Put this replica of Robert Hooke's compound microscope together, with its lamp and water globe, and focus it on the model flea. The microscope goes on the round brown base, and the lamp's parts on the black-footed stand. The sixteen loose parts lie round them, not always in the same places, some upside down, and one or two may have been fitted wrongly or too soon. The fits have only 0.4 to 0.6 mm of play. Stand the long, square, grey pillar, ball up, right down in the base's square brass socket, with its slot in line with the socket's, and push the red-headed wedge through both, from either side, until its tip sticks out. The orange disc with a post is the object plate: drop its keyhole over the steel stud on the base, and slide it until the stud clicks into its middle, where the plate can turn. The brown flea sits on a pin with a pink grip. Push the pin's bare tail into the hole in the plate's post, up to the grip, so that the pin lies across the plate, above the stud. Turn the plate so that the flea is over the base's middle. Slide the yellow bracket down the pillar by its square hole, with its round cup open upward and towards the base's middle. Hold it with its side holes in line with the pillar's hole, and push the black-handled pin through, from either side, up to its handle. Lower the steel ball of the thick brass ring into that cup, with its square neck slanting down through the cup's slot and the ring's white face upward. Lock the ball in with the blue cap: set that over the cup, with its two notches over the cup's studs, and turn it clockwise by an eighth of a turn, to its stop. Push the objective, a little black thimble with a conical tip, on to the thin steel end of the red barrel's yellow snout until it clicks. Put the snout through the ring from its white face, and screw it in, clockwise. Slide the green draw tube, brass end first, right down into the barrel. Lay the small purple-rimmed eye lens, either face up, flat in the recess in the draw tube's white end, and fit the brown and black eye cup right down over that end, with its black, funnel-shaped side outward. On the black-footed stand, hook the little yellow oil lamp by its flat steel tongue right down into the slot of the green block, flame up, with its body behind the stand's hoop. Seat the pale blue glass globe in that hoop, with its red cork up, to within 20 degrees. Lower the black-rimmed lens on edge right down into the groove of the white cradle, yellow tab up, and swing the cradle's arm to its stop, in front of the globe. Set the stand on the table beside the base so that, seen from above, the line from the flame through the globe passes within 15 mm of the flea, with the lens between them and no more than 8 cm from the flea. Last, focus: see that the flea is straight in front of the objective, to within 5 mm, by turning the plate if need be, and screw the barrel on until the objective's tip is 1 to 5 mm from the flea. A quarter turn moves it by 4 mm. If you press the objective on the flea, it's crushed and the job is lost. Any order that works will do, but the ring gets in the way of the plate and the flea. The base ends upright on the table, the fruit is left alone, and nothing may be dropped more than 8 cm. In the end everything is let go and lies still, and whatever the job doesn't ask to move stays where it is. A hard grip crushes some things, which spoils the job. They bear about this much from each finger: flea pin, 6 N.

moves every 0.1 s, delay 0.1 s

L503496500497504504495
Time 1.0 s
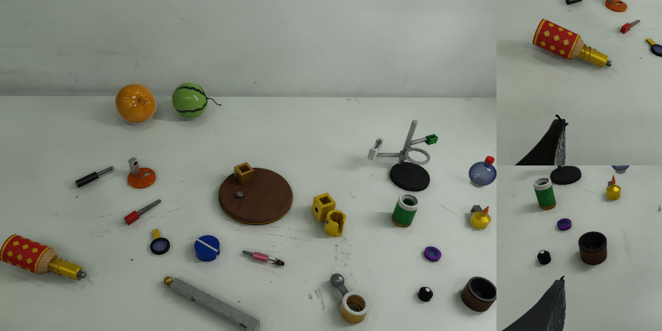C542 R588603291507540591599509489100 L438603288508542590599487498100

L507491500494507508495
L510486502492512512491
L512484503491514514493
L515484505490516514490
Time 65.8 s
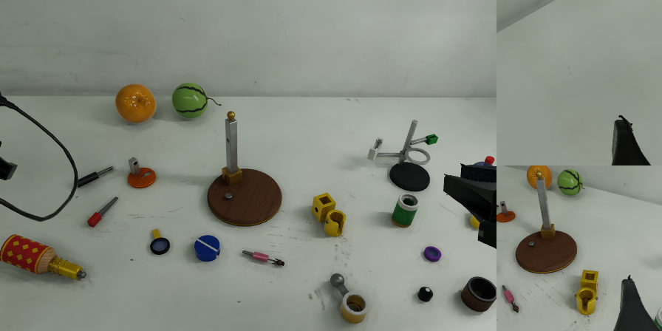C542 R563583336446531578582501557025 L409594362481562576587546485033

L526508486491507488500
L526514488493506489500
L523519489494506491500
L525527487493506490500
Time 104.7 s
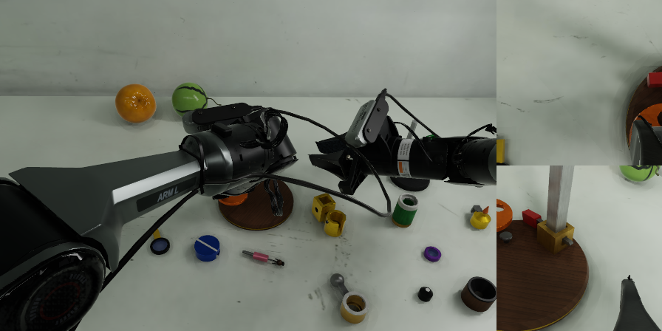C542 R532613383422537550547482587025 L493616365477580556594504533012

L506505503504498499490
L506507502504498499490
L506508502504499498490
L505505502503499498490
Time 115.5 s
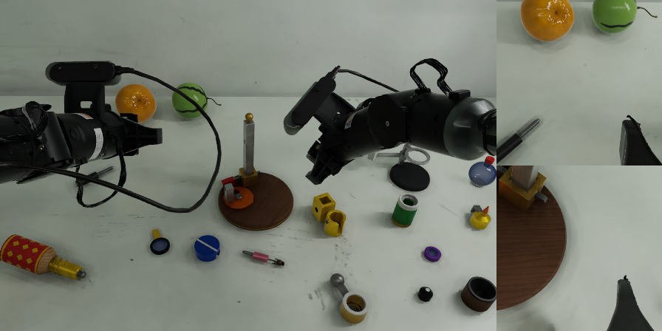C542 R531610378475576560559463571030 L458594371514556582599494487024

R481511459484492498500 L488484471509515499500
R480509457484492498500 L491484467509514498500
R480508455484491498500 L494485462509515499500
R481507456485491499500 L496486461509515499500
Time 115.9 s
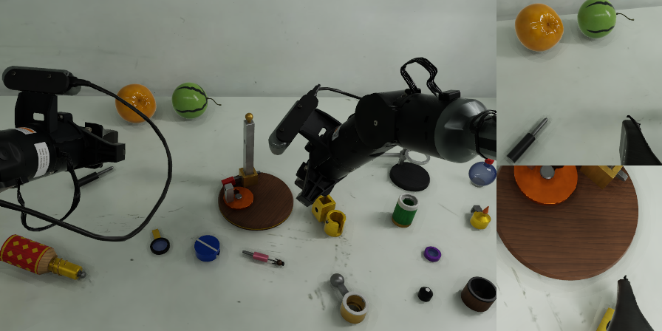C542 R525614367473585545553474581030 L453590362527548583596494472024

R482505455485490499500 L500487459509515499500
R483504457486490499500 L503489459509514498500
R485502460487491500500 L504490461508512498500
R488502466489493500500 L505491469507510498500
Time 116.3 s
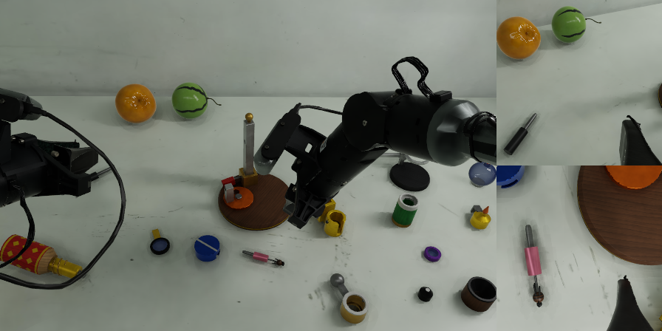C542 R519616353470591528543487589030 L451586348541540582590497457024

R490501471491494500500 L505492474505508498500
R492500475492494500500 L506494478504507498500
R493499477493495500500 L506495480504506498500
R494498480494495500500 L506496483503505499500
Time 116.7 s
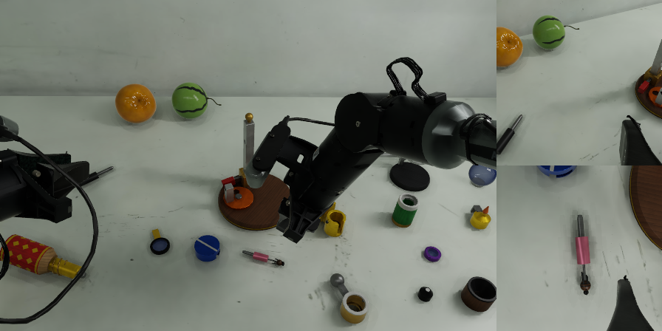C542 R517616347469593520539493592030 L451585341546536581587498451024

R495498482495496501500 L505496486503504499500
R495498483495496501500 L505496487503504499500
R495498484495497501500 L505497487503503498500
R495498484495497500500 L505497487502503498500
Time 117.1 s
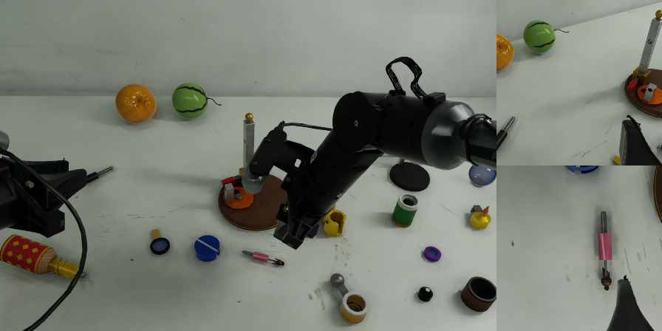C542 R516616344468594515536497593030 L452584338549534580585500448024

R496498485496497500500 L504497489502503498500
R496497488497497500500 L504497492501502498500
R497497491 L504497494
R498497492 L503498496
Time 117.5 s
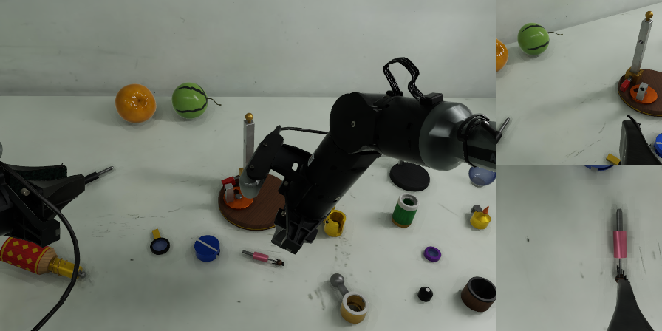C542 R515616342469594512535499594030 L452584335551533579584500446024

R498497493 L503498496
R498497493 L503498497
R498497493 L503498497
R498498494 L503498497
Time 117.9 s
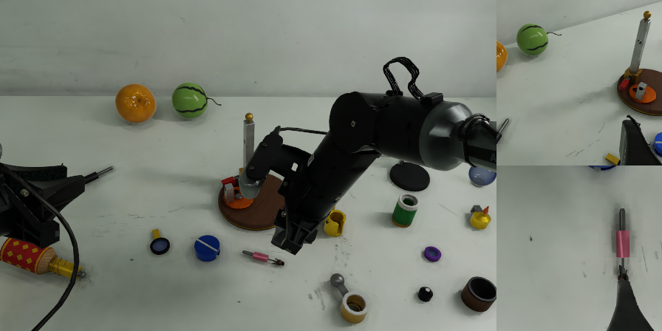C542 R515616341468594512534500594030 L453584335552532579584500445024

R499500496 L502499498
R500501498
hold
hold
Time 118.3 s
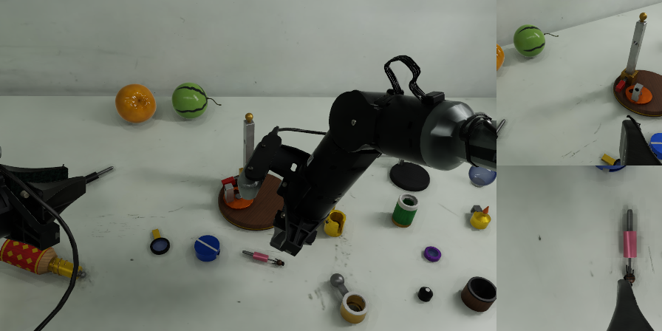C542 R515616340468594511533501594030 L453583334552532579583499445024

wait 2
R497509502
R494518503
R491526504
R490529506
R492524506
R493519506
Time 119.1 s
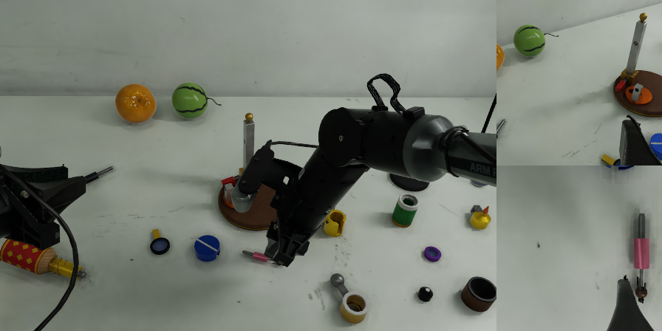C542 R513622340468594509533502594030 L453583334552532579584499445024

R494516506
R494515505
R494514505
R495511505
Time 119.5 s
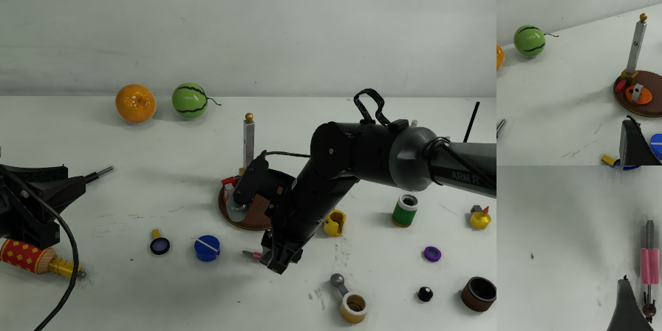C542 R511626341468594509533502594030 L453583334552532579584499445024

R496510505
R496510505
R495510506
R496508505
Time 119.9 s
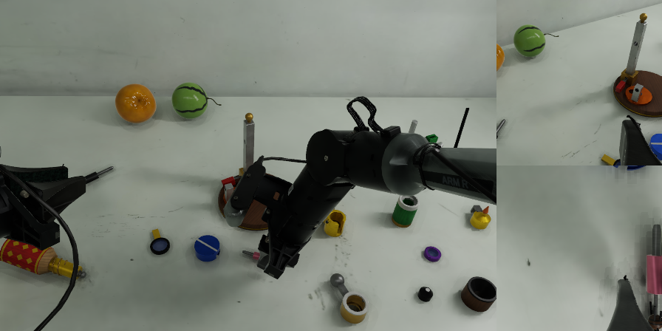C542 R510629341469594509533502594030 L453583334552532579584499445024

R497506505
R497503505
R497502505
R497502505
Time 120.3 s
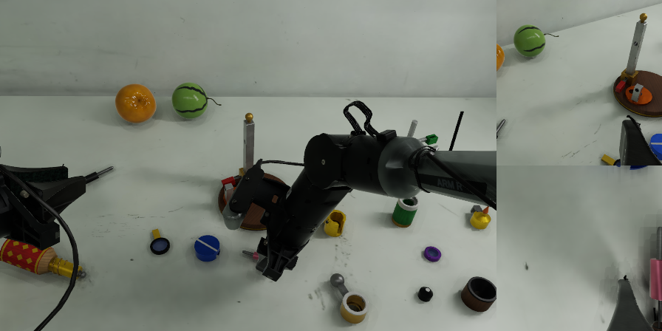C542 R510630341469595509533502594030 L453583334552532579584499445024

R498502505
R498502504
R498500503
R499499502
